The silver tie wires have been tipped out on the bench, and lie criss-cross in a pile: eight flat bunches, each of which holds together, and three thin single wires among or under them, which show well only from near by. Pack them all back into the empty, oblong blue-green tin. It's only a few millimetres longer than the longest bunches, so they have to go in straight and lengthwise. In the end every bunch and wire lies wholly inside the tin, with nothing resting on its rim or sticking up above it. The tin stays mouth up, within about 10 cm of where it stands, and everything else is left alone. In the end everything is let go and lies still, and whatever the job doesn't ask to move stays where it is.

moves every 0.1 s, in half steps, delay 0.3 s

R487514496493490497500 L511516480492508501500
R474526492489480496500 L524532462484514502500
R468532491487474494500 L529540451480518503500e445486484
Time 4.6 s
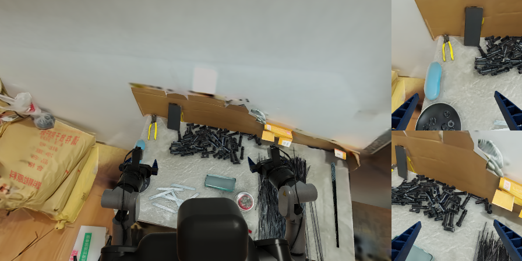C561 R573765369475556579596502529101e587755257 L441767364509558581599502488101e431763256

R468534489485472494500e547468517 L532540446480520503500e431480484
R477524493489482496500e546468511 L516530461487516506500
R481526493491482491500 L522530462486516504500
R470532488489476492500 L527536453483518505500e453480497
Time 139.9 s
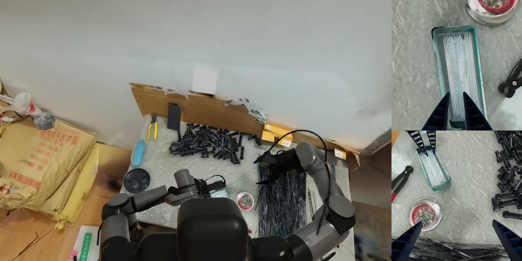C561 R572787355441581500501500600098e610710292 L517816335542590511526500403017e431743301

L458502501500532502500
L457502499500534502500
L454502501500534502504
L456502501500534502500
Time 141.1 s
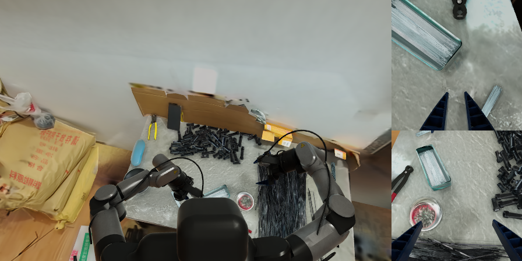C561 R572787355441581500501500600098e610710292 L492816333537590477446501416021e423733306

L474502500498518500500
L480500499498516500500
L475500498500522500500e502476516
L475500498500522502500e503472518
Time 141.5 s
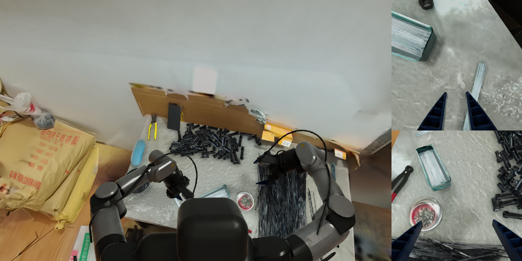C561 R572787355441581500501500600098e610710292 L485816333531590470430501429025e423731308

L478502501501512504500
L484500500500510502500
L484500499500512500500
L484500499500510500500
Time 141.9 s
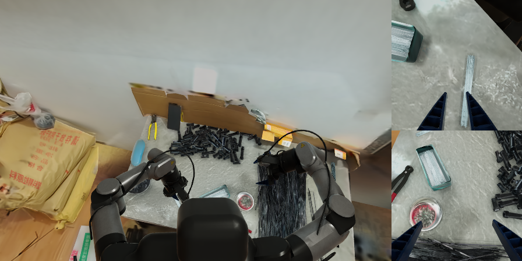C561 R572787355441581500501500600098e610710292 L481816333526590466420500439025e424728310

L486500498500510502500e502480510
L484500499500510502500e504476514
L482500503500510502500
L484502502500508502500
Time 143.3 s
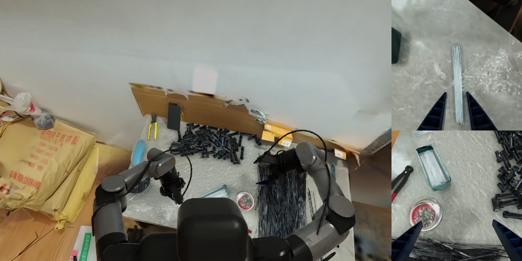C561 R572787355441581500501500600098e610710292 L477822333521591463413501452025e428727312

L498514498500498502475
L497508496500498502475
L500502498500500500488
L500502498500500500490
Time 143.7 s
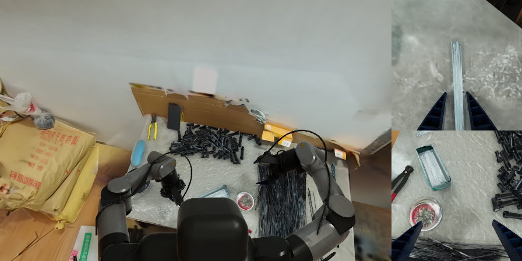C561 R572787355441581500501500600098e610710292 L477826333521591463413500451019e431730311

L498502498500500500490
L498502498500500500490
L500484498
L500464498
L506446501500498500490e474460514
L513436504500494498490e474454516
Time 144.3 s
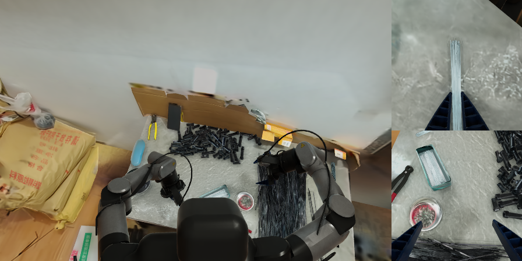C561 R572787355441581500501500600098e610710292 L476826333521591463413500451012e431729311

L515456506500494500490
L517482503500492500490
L520492499500494500490
L518494499500494498490
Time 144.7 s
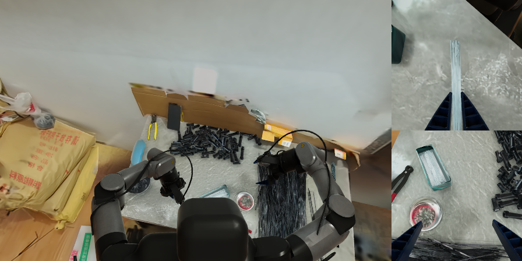C561 R572787355441581500501500600098e610710292 L478817332522591464415500448012e426723313

L516494501502494498490
L516494501
L516494500500496500490e505488505
L514494500500494500490e505488507
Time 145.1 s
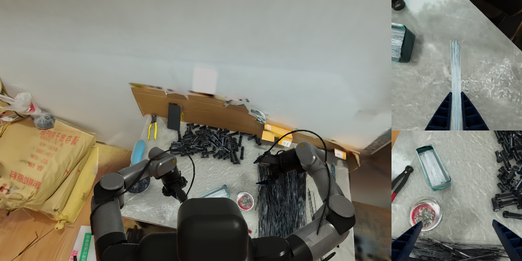C561 R572787355441581500501500600098e610710292 L481816333524591465418500443012e426722313

L508494501
L502496502
L502496502
hold
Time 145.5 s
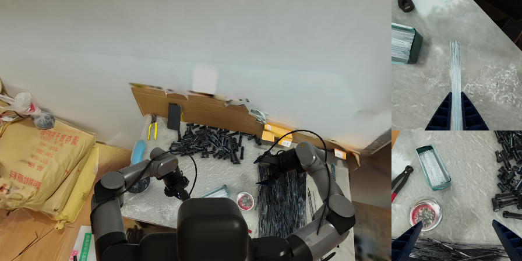C561 R572787355441581500501500600098e610710292 L483815333525591466420500440012e426721314

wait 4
L512500500498490498490
L524500500498478498490
L536500498498470498490
L538500498497468496490
L538500500499466496490
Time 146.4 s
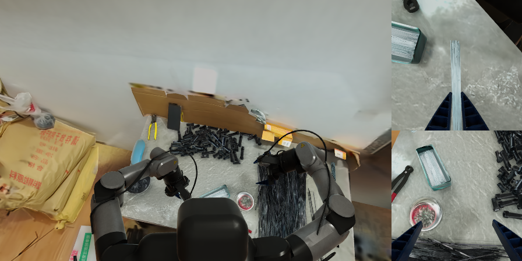C561 R572787355441581500501500600098e610710292 L485815333528590468425499434012e426721314

L538500498499466496490
L542500496497466496490
L540502496497464496490
L540502498499464496490
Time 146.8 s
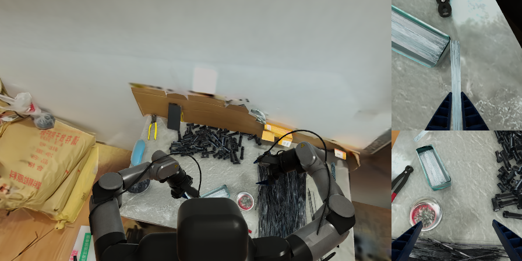C561 R572787355441581500501500600098e610710292 L494814333538589475444500417011e424721313

L538502496500466498490
L540502496499466496490e496516490
L542500497499466496490e498518490
L544500497499464494490
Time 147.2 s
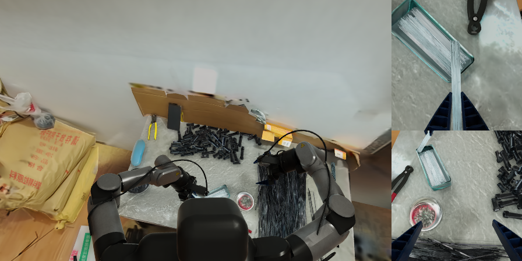C561 R572787355441581500501500600098e610710292 L501814333544588484466500406011e423722312

L546498497499464494490
L543502493499466496490
L545502493499466496490
L541500492501470496490
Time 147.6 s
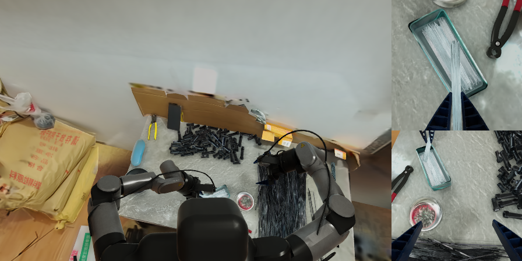C561 R572787355441581500501500600098e610710292 L509814334549587497493500400011e423724311

L533500493502476498490
L529500493500480498490
L520498497500488498490
L516500496500492498490
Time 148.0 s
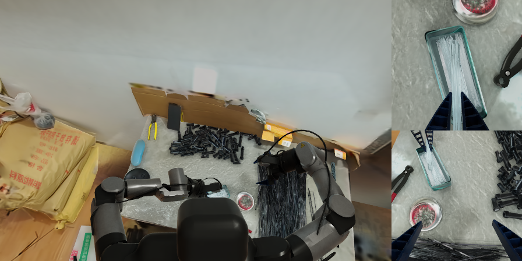C561 R572787355441581500501500600098e610710292 L517814334550586510518500402011e425727311

L514500500500488498490
L517500495500488498490e506524487
L516500498502490498490
L517498495499490496490
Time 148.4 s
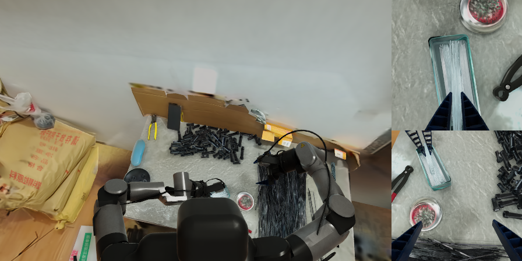C561 R572787355441581500501500600098e610710292 L520814334549586515528500404011e427730310

L516498496500490498490
L514500498500492498490
L510500496
hold
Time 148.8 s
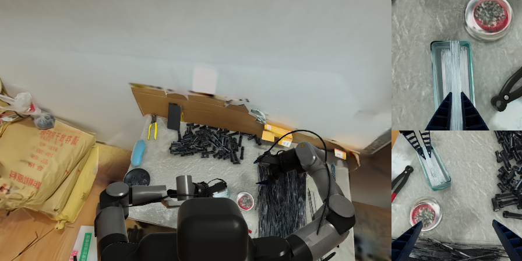C561 R572787355441581500501500600098e610710292 L523814334549585519536500407011e429734308

hold
hold
L502514500
L500524500
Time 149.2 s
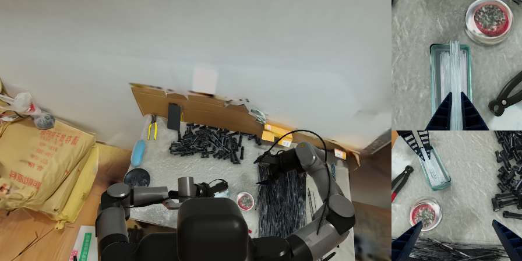C561 R572787355441581500501500600098e610710292 L524814334549585520538500408011e430735307

L496526501
L492522499
L491518497
L490516498
L490516500499500508490
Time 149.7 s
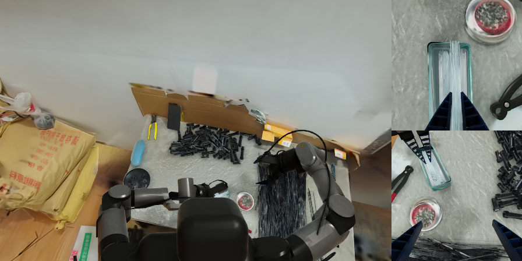C561 R572787355441581500501500600098e610710292 L525817333550584520538500408011e430737306

L492518501496500513490
L498514502494500513490
L499512504496500515490
L499508504497500509490
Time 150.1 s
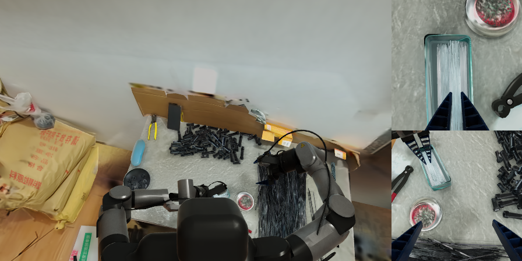C561 R572787355441581500501500600098e610710292 L523820332547586519538500408011e431737306

L501502504500500502514
L495502505500500502506
L496502503
L496502503
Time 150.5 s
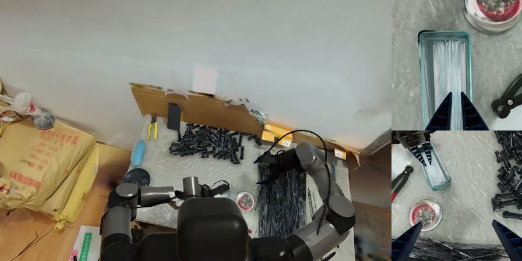C561 R572787355441581500501500600098e610710292 L523821332541590516538500408012e436736308

L497502505
hold
hold
hold
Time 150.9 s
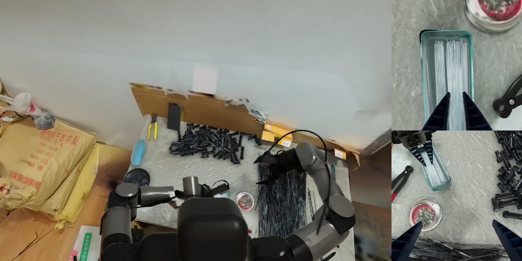C561 R572787355441581500501500600098e610710292 L523822333541590516538500408017e436736308

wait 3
L495474497
L491448495
L465436485502494498528
L437438471500490500528
L415442461498490502540
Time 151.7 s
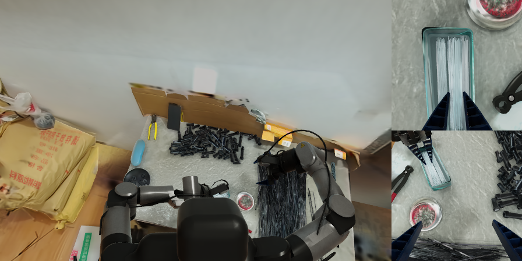C561 R572787355441581500501500600098e610710292 L522819332539590516538500408017e434734308

L415440459498490502530
L412440457500490502540e412480467
L412438457500490500533e413476461
L449464473498494498520
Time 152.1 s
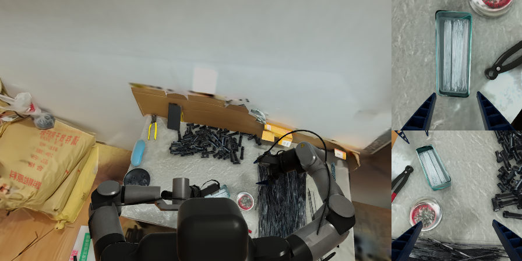C561 R572787355441581500501500600098e610710292 L508807327537591519545500411061e420729308

L487488492500498500505
L504496497
L503496495
L503498495
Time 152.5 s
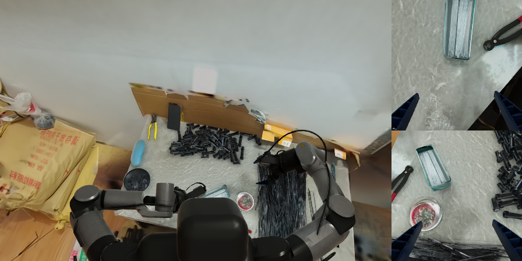C561 R572787355441581500501500600098e610710292 L495798321535592520550500413101e407725303

L502498498
hold
hold
hold
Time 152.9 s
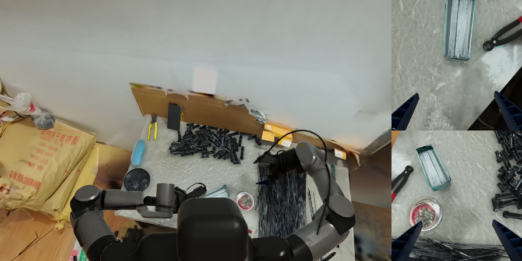C561 R572787355441581500501500600098e610710292 L495798321535591521550501413101e407725303

hold
hold
hold
hold
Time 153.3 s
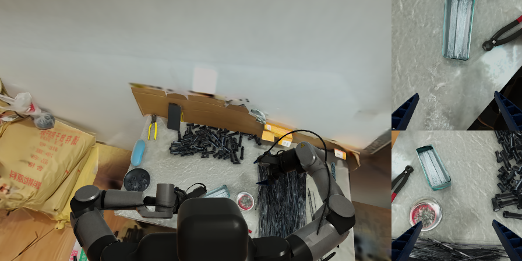C561 R572787355441581500501500600098e610710292 L495798321535591521550500413101e407725303

hold
hold
hold
hold
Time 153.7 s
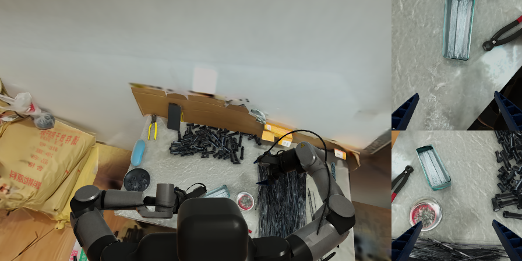C561 R572787355441581500501500600098e610710292 L495798321535591521550500413101e407725302

hold
hold
hold
hold
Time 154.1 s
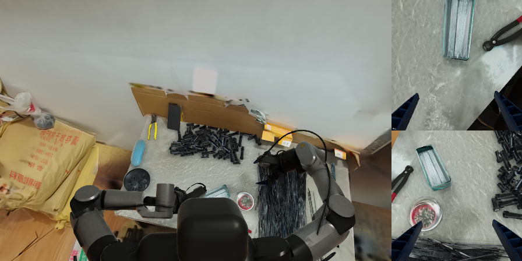C561 R572787355441581500501500600098e610710292 L495798321535591521550500413101e407725302

done
